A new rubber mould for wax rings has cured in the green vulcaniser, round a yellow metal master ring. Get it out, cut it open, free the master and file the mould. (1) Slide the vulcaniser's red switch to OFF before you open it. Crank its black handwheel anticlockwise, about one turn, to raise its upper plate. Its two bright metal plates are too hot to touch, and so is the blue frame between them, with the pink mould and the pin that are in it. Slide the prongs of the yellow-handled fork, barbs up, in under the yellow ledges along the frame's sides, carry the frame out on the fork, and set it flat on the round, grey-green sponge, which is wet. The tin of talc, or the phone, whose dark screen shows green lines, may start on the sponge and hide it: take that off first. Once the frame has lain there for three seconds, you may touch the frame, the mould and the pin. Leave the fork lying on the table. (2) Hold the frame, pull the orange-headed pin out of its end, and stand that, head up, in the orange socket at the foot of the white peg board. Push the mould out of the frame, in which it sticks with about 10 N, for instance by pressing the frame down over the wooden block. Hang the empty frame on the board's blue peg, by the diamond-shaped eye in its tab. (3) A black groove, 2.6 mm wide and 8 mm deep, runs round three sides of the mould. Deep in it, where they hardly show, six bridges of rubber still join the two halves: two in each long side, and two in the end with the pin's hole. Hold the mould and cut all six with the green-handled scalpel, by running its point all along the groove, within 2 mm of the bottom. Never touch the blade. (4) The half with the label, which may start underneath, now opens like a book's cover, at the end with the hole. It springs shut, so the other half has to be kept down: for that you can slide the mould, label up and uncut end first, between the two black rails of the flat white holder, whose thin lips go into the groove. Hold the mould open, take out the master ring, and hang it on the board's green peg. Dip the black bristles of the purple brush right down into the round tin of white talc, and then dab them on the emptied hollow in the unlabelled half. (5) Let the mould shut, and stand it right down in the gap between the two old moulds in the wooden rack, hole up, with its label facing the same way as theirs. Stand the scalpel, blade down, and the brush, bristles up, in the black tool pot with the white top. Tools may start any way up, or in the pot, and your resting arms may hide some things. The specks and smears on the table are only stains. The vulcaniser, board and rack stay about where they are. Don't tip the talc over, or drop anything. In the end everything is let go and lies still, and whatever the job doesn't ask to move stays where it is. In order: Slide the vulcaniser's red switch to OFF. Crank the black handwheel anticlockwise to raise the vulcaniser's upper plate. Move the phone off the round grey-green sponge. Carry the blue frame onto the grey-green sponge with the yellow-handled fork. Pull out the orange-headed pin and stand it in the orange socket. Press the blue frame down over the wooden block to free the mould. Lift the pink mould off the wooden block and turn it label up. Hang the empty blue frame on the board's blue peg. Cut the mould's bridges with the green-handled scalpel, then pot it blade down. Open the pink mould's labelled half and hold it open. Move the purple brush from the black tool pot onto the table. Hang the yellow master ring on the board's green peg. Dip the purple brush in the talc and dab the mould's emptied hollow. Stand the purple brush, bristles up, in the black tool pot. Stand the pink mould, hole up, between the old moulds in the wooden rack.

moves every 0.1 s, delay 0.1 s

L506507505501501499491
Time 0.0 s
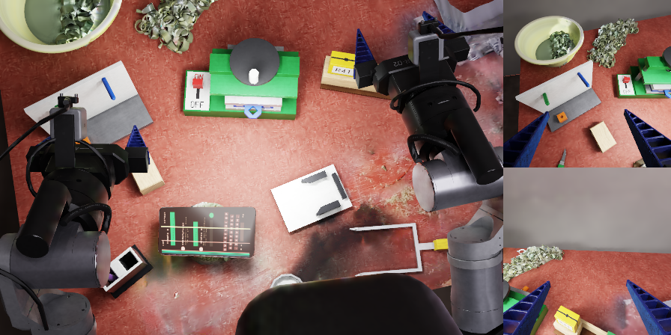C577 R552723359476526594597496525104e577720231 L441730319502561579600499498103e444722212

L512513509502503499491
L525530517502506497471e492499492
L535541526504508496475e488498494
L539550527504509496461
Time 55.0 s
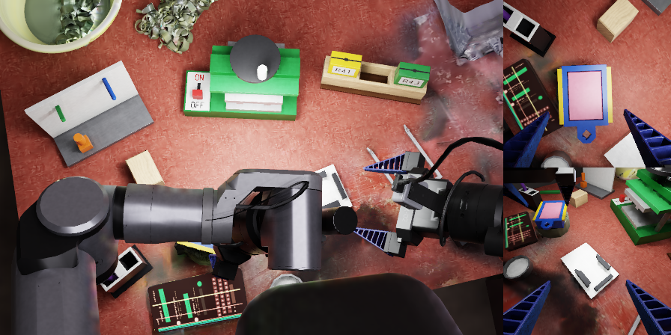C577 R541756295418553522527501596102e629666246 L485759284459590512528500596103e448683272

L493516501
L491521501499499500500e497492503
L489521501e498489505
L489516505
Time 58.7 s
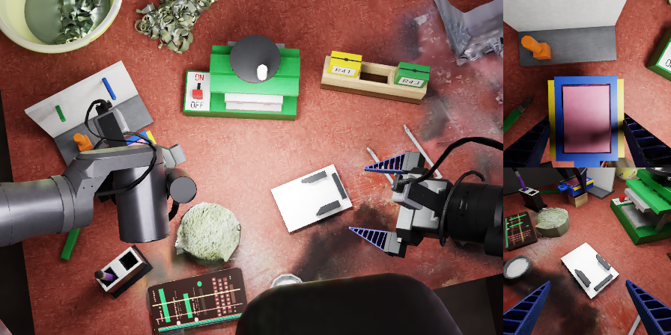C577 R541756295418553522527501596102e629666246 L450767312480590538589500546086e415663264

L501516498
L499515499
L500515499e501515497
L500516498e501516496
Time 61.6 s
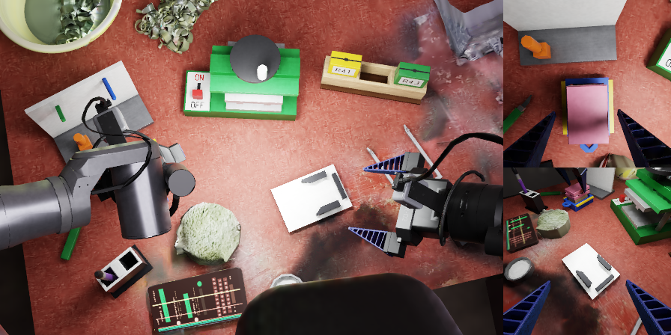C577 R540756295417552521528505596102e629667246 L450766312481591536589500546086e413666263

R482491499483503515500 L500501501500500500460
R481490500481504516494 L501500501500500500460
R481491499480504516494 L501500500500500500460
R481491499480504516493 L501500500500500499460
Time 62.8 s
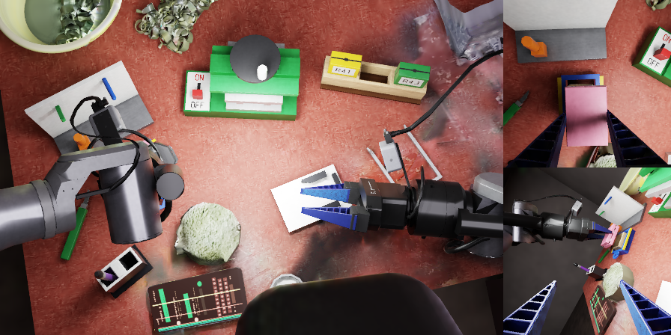C577 R516742292401497515504588546086e614692252 L454758311491591540589489545054e408661259

R481492497479504516500 L532469489509503476490
R481491497479504517500 L532471488509504476490
R481491497479504517500 L531470489509504476490e477500464
R480491498480504516500 L530471488508503476490e481503465
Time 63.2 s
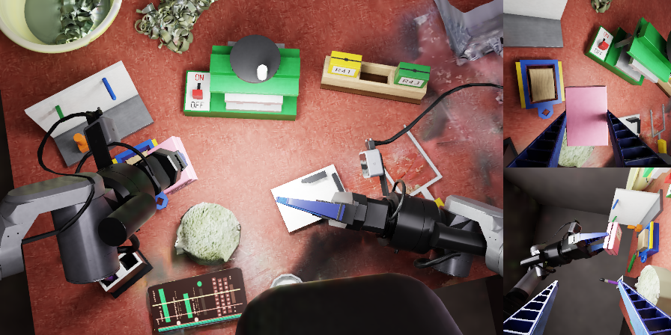C577 R508737292406479525483597517082e607701249 L467745308525582552580453536054e397657245

R480491497480504516500 L530471488508503475490
R481491497480504517500 L529471488508503476490
R482492497480504517500 L527473489508503478490
R486494498485503511500 L520481491506502484490
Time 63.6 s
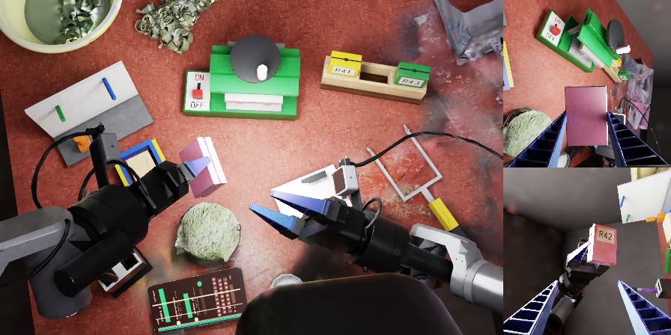C577 R500733291414466539460591490082e600709244 L480732304553560560559423524054e391659232

R491496499491502507500 L513488494503501489490
R496497500496501504500 L507493497501500495490
R498499500 L502498500
hold
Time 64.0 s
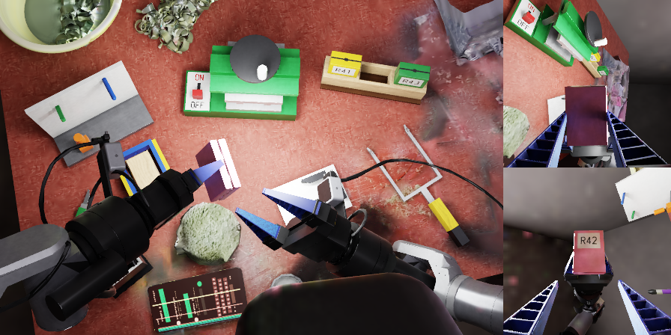C577 R497732291418464545451585481082e596712241 L485728302561550561549415520054e390664227

hold
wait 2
R495498503500499501500
R490496505500498502500
R484493508
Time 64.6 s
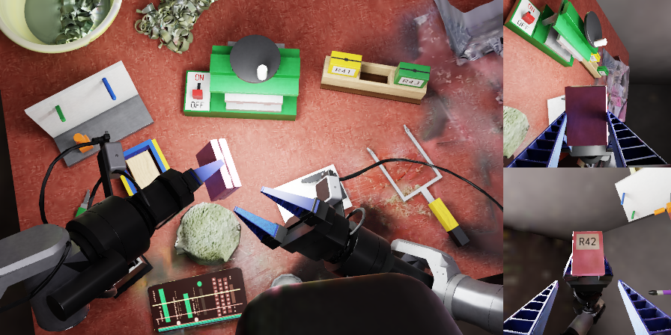C577 R495732292419463545451585480082e595712242 L485728302561550561549415520054e390664227

R481492510
R485492508
R490493505
R494496502501499500460
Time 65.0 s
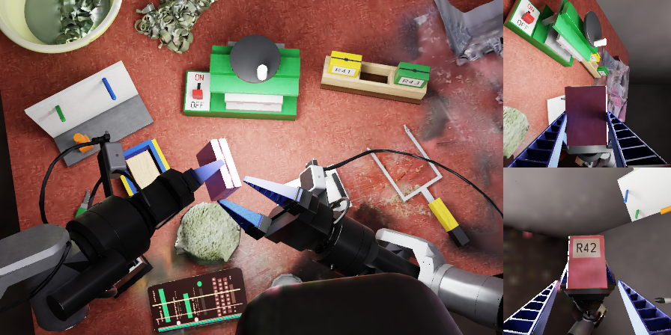C577 R489729295418463544450584480082e592713244 L485728302561550561549415520054e390664227

R497497501501499500460
R499499500500499500460
R500500499500500500460
R500500499500500500460
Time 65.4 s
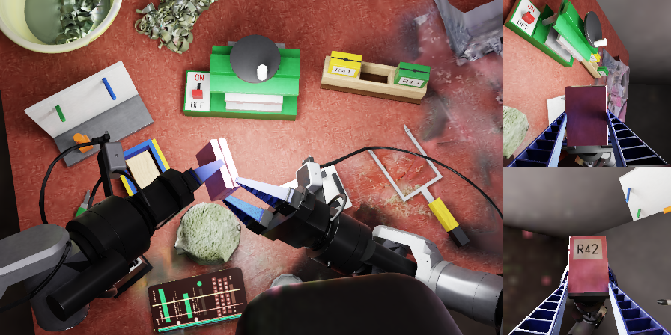C577 R488728295418462543450584480054e591713245 L485728302561550561549415520054e390664227

R500500499500500500460
L500500500501501500522
L500500500501501500522
L499500500500500500518
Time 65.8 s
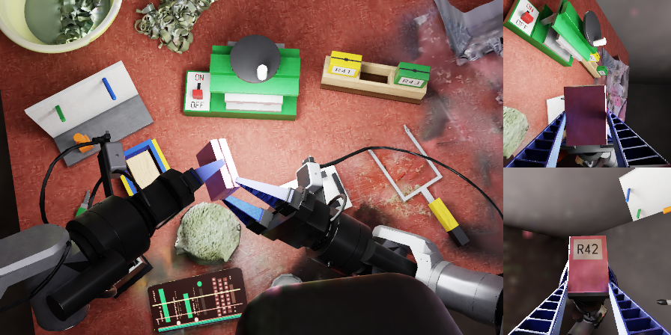C577 R488729295418462543450584480054e591713245 L485728302561550561549415519064e390664227

L498501500
L498501500
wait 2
L493496494
L488491488
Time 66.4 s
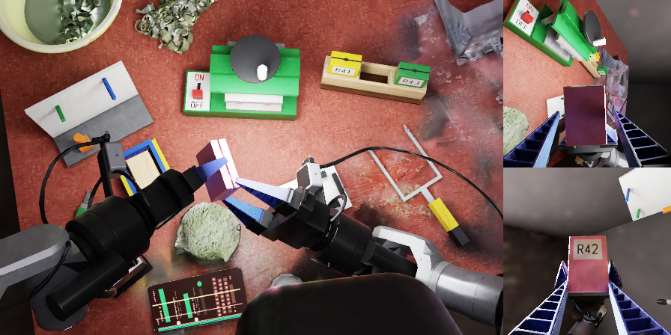C577 R488729295418462543450584480054e591713245 L484727302561550561549415520074e389663226

L486490486500500501500
L485492486500500502500
R511504497501500498490 L483511494499497511507
R522508495502500495490 L483528502498494519507
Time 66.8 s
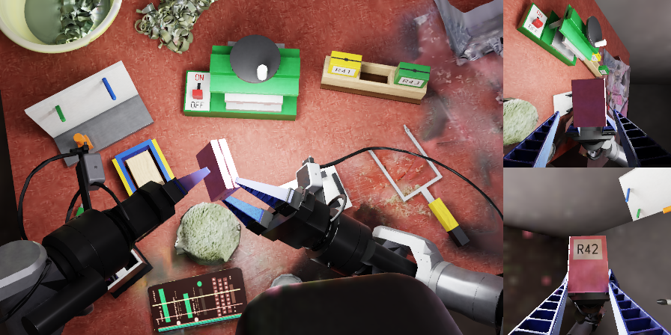C577 R489729295418462543451585480054e593712245 L477726297557553562553418521076e388657221

R544517490503500490490 L484535506498494524511
R561521485504499487490 L483538507498494526508
R551519488503500489490 L482539508498494526511
R532511492502500493490 L482540508498493526508e522548528
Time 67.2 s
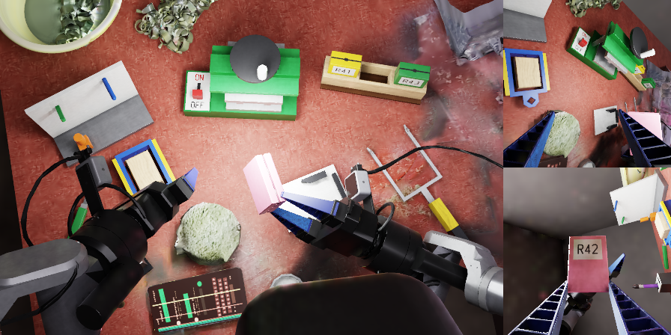C577 R508736291413473541464592485054e605706242 L468741300528571565576443530090e392665231

R514504495 L480540508498493526510e529551527
R504502499 L481541507498493526506
L479540509498493526505
L481539509498493525500
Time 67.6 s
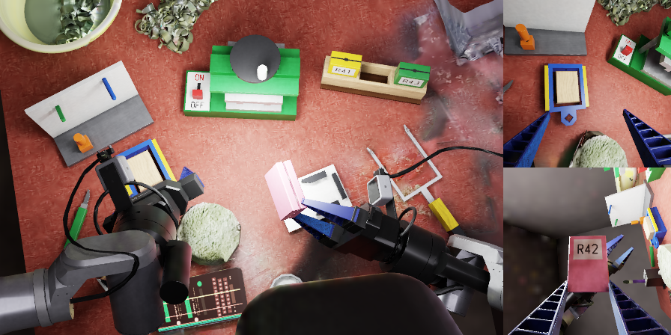C577 R514738289412476541468594486054e610703241 L459758303491577564589477540101e403684242

L485528507499495519500
L491518504499497512500
L494508503500498506500
L499502501e503505498
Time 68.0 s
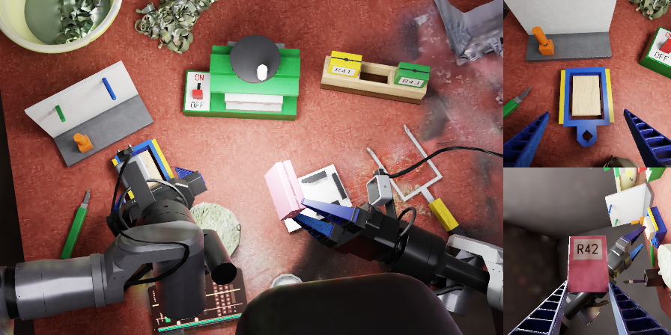C577 R514737289412476541468594486054e609703241 L454768306469573561589499546103e415694248

hold
hold
hold
hold
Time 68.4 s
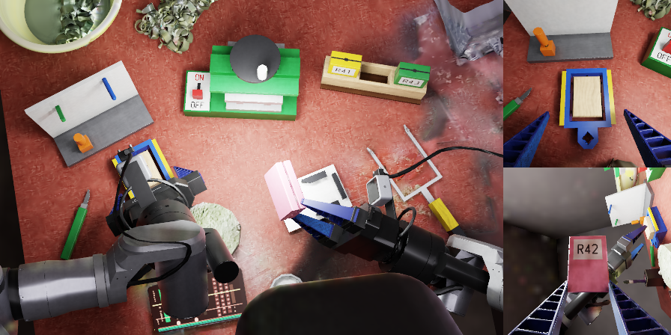C577 R514737289412476541468594486054e609703241 L453768306468573561589500547103e416695248

L500504503
L498508506499501500500
L495514510
L493517514498500499500
L493517514
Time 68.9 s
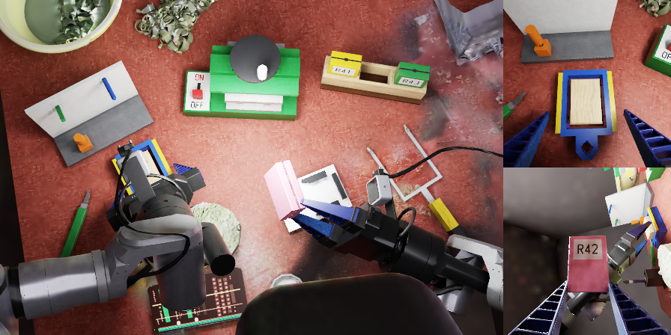C577 R514737289412476541468594486054e609703241 L452773309469574560589500546103e416695248

L493514514
L495510510
L496507507
L499503504501500500460
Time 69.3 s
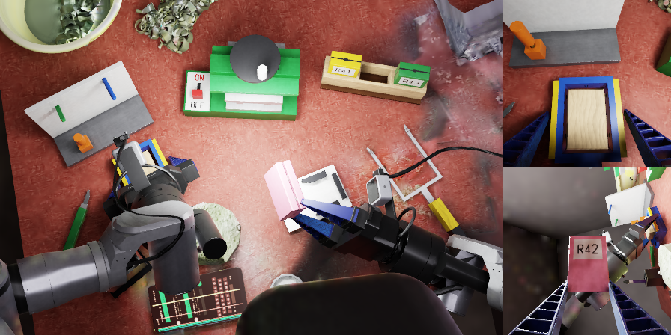C577 R514737289412476541468594486054e609703241 L450778313469575559589500546103e417695249

L500501502501500500460
L501501500500500500460
L501501499499500500460
L501501499499500500460
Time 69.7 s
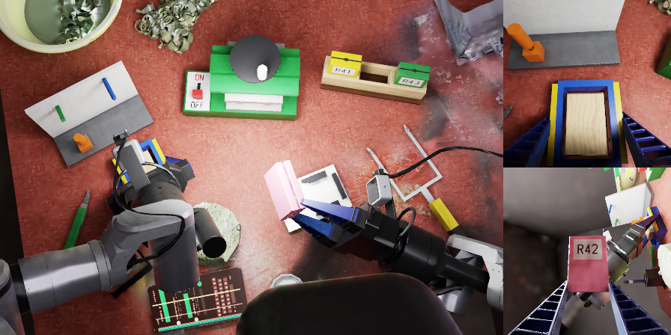C577 R514737289412476541468594486054e609703241 L449778314469574560589500546086e417696249

L501501499500500500460
L501494499
L500487499
L499469502
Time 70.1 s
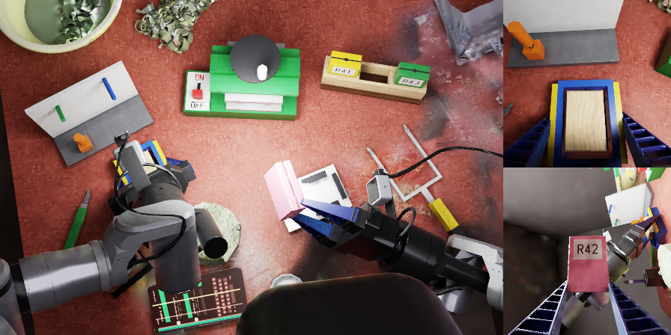C577 R514737289412476541468594486054e609703241 L450778313469574559589500546086e417695249

L500456504501499499490
L501465506504488493490e496498498
L500479506506479489490e504510495
L499490503506476487490
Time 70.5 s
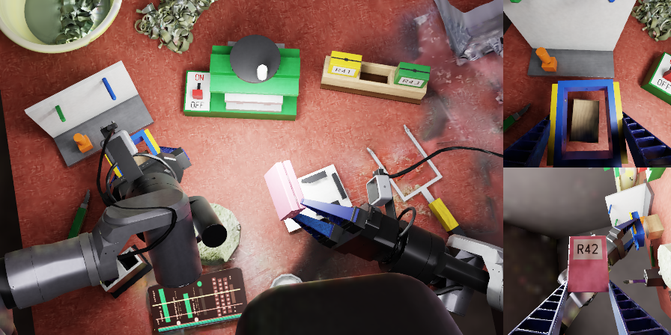C577 R514737289412476541468594486054e609703241 L449765314467575558582493556086e415692249

L498491505506476487490
L498493504505475487490
L498492504505475487490
L498492504506476488490
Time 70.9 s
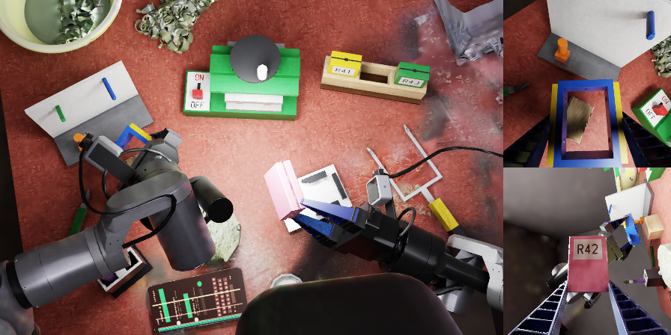C577 R514737289412476541468594486054e609703241 L449761315462577551554474580086e418697248

L497493505506476488490
L497493505507476488490
L497493505508476488490
L498494505510476488490
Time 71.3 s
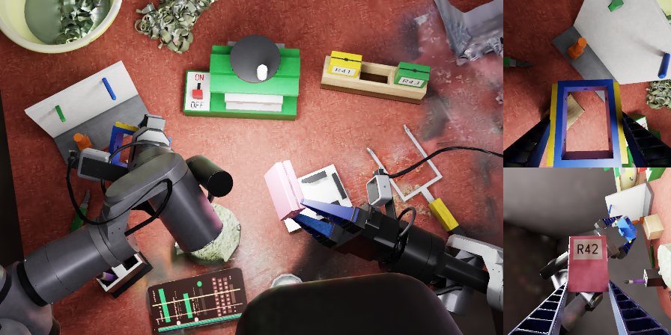C577 R514737289412476541468594486054e609703241 L449759317459580544517459590086e422701248

L497494505511476489490
L497495504512477489490
L497496505513478490490
L498496504513478490490
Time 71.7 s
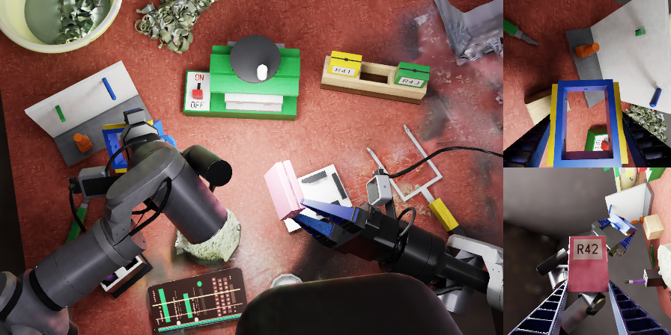C577 R514737289412476541468594486054e609703241 L448757319457579544478444580086e426705246

L498496504513478490490
L497496505513478490490
L497497505513477490490
L497497505513478489490
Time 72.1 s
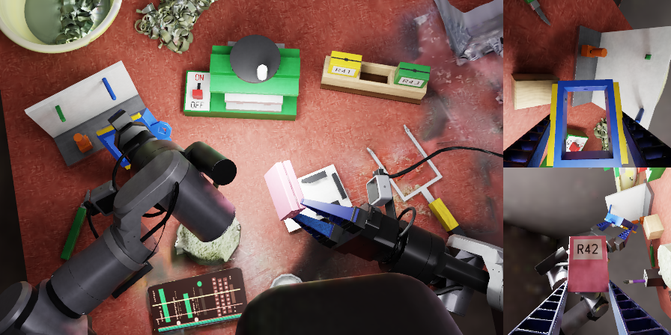C577 R514737289412476541468594486054e609703241 L447755321454577545446436555086e431709243

L497498505513479489490
L496499506514478489490e520513489
L497501506514479488490e521512488
L497503505514479488490
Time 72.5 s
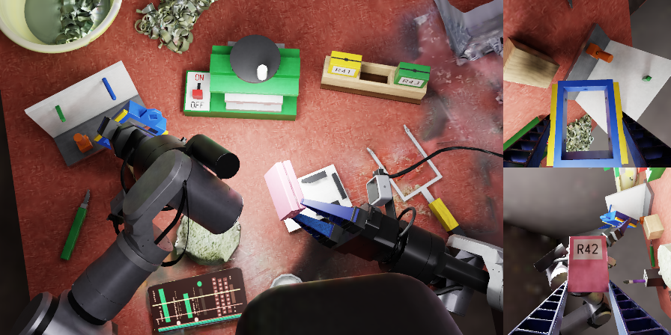C577 R514737289412476541468594486054e609703241 L447754324452575546423439520086e439713240

L496502507515479489490
L498503507514481487490
L497504507513481485490
L496506508513482483490
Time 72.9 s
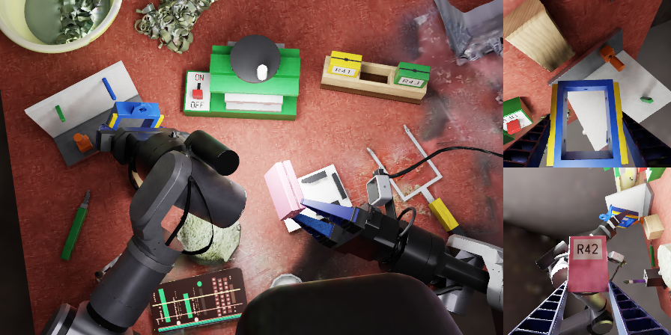C577 R514737289412476541468594486054e609703241 L446756327453574547412455483086e444716237

L496507508512484481490e496501496
L495509507509486479490e489500495
L495508509509489479490
L496505507507492484490
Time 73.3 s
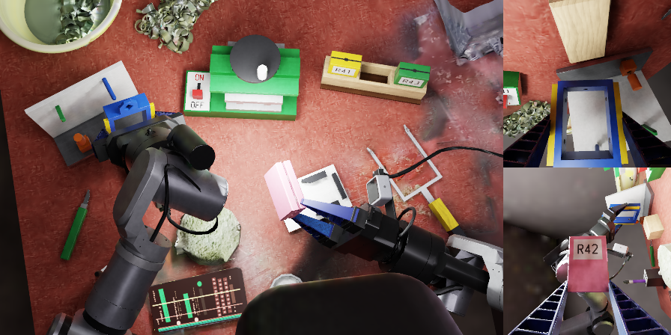C577 R514737289412476541468594486054e609703241 L446759330465579550410486458086e444717234

L496503504504495490490
L499500503503498495490
hold
hold
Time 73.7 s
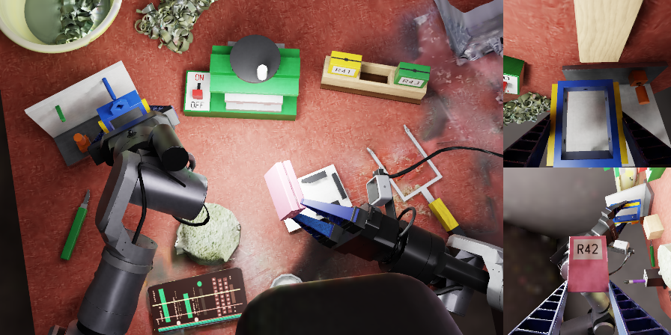C577 R514737289412476541468594486054e609703241 L445761331472580553412500453086e444718232

L499498501
L499498501
L499498501
hold
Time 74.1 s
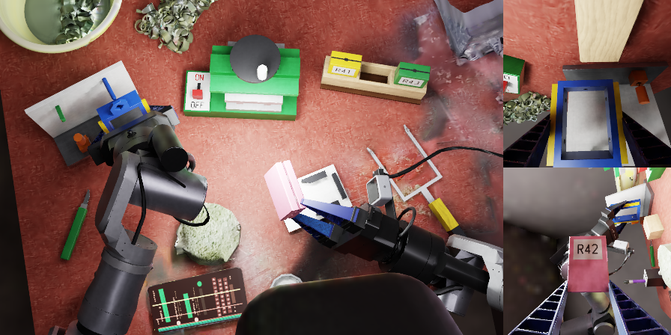C577 R514737289412476541468594486054e609703241 L445761331472580553412500453086e444718232

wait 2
L498501502
L498502503499500500490
L496503507
L495503510
L496502507
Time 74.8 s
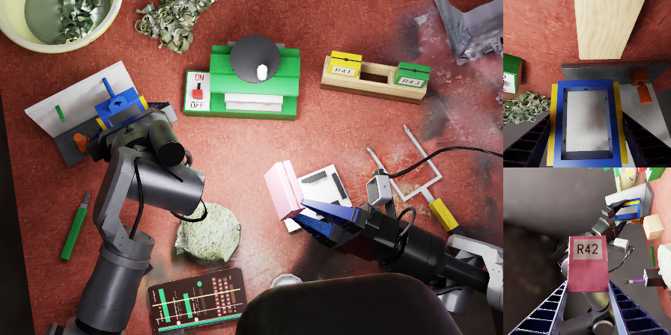C577 R514737289412476541468594486054e609703241 L444762333472580552412500452086e443718233

L497502505
L497502506
L497502506
L497501506
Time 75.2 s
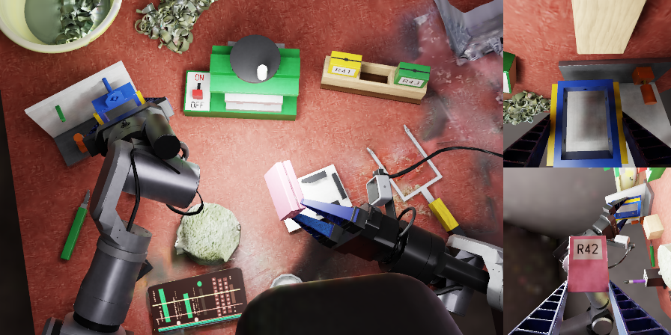C577 R514737289412476541468594486054e609703241 L442763336472580552412500452086e443717235

L498501505e496496506
L497501505
L498501505
L499501503
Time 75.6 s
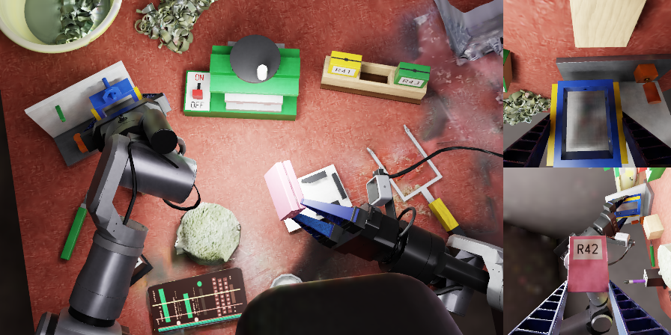C577 R514737289412476541468594486054e609703241 L441763338472580552412500452086e442716236

hold
hold
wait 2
L500501501
hold
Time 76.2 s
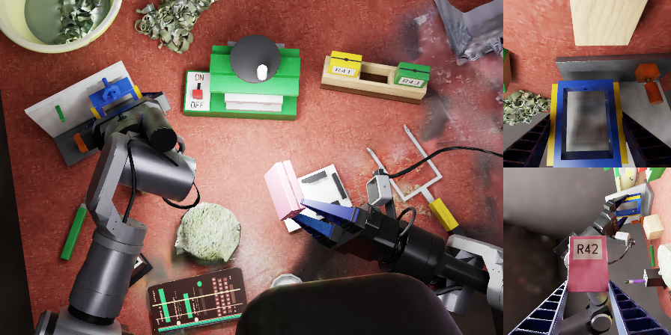C577 R514737289412476541468594486054e609703241 L441763338472580552412500452086e442716237

L500502500
hold
L501502500499499500518
L501501500499499500518
